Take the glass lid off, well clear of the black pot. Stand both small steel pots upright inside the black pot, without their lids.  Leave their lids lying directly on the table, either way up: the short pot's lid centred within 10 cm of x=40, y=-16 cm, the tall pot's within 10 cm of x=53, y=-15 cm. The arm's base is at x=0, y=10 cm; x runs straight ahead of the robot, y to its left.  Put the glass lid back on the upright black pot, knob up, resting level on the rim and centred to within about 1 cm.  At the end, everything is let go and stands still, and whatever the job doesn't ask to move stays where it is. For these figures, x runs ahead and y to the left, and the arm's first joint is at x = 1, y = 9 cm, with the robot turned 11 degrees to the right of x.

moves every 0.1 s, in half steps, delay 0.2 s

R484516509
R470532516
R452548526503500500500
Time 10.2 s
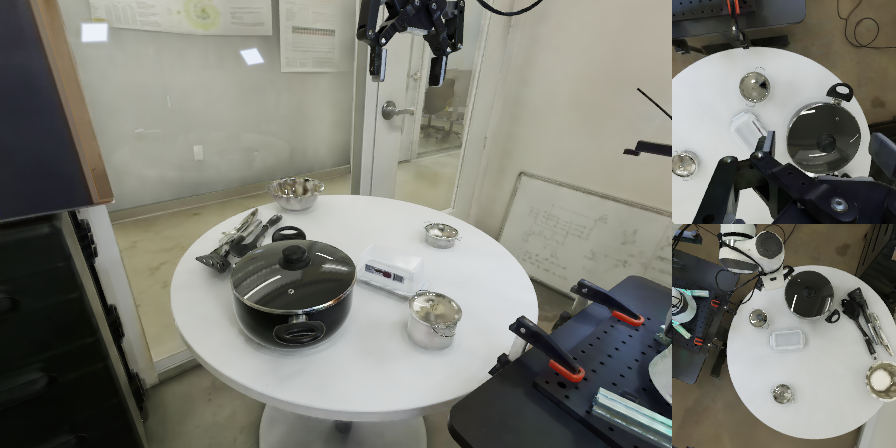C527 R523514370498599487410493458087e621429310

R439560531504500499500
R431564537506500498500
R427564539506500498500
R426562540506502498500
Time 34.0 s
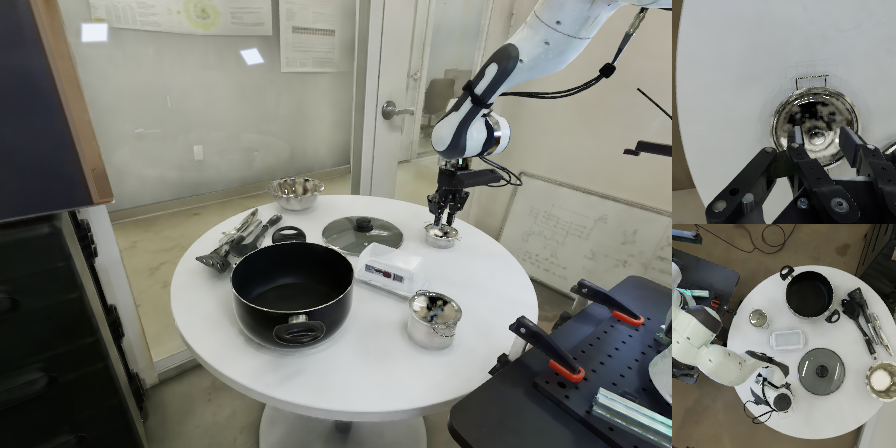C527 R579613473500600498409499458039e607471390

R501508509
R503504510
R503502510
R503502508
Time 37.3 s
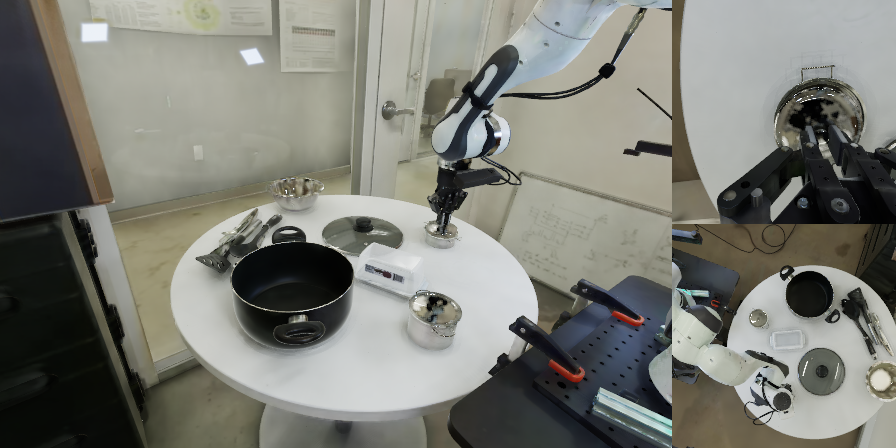C527 R579610476500600503410501457017e606470389

R503478483493500500490
R503490483493502500490
R502494486493502500490
R502494489493502500490
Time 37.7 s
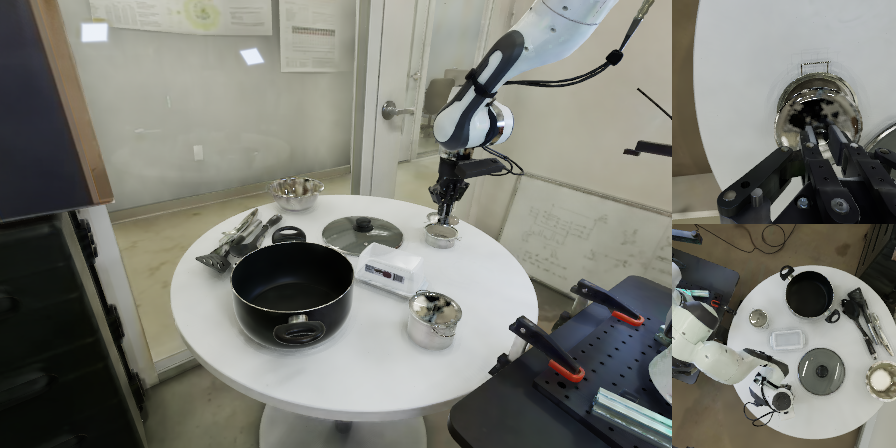C527 R580606475500600503410502457017e607466387

R500492493
R498492497
R497494500
hold
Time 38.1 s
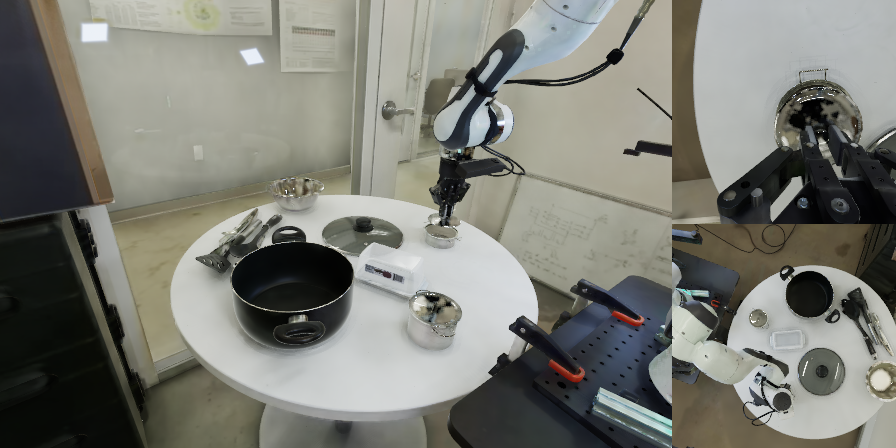C527 R580605474501600500410501457017e607466387

hold
hold
hold
hold
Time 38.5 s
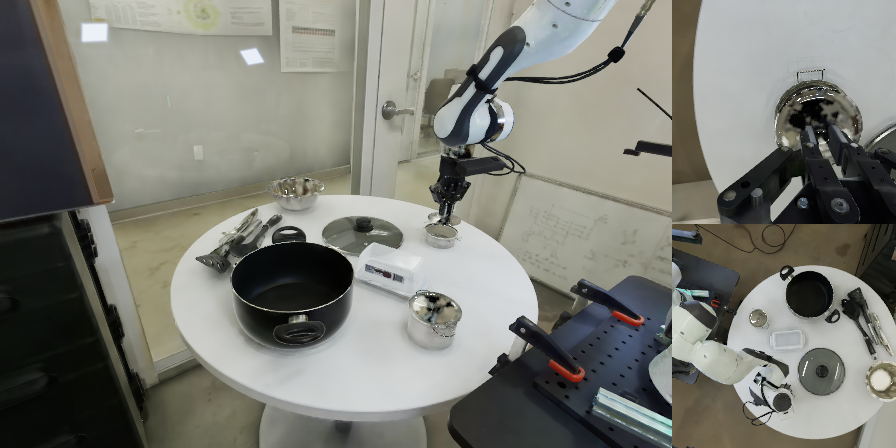C527 R580605473500600500409500458017e607465387

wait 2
R500502503
R500502503
R500502503
R509504481
R518504460
R529504433
R534498417
R539492406
R541486402
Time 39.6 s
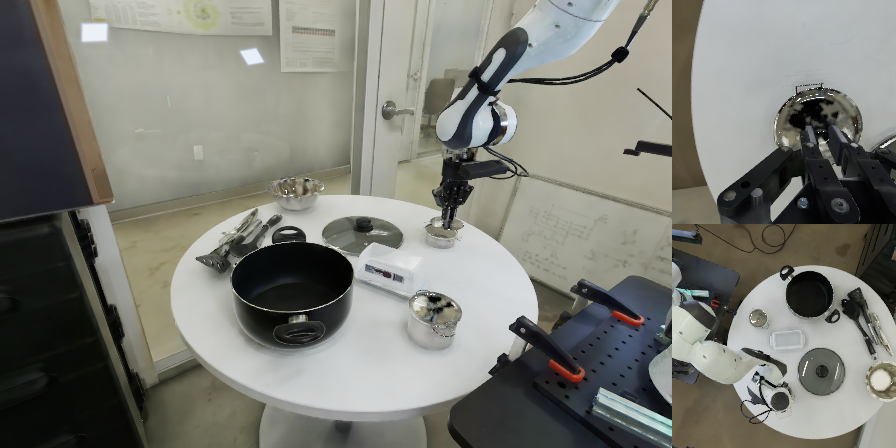C527 R582607468501600498409499458017e608464385

R542482400506498501490
R544482400507498500490
R544484400507498500490
R546488402507498500490
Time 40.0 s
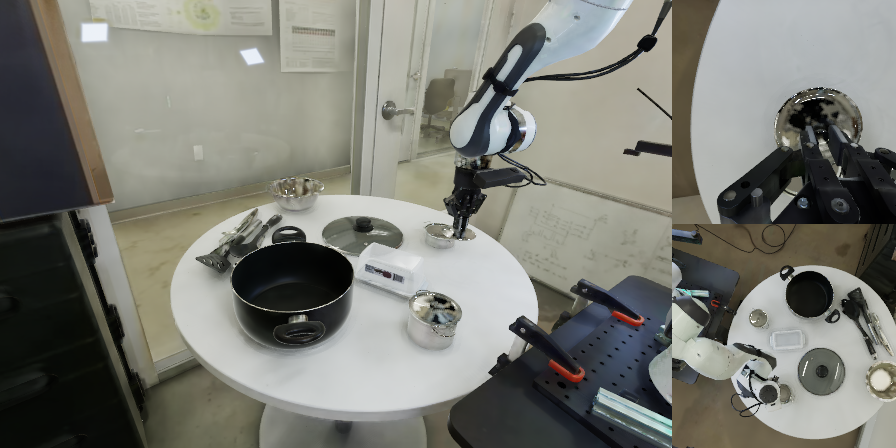C527 R587608455500600497409499458017e610458381

R543500406507498500490
R543510411507498500490
R536528430506498498490
R529538448506498498490
